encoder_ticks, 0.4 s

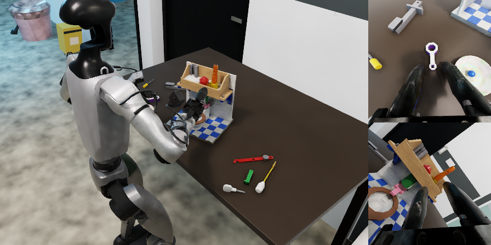R joints -20 -55 53 -18 -14 6 -34, 322 -84 181, 86 49 14, 9 -42 90, 31. L joints 10 38 14 -14 -10 42 -37, 266 233 20, 68 -28 -67, -37 -93 1, 36. Camera -293 -829 783, 47 65 -60, 81 -58 0
1815,1421,2656,1839,1887,2116,1659,31,2163,2479,2211,1884,1933,2526,1629,36

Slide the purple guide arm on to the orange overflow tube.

1815,1420,2656,1839,1887,2116,1659,30,2142,2470,2190,1912,1946,2516,1643,36
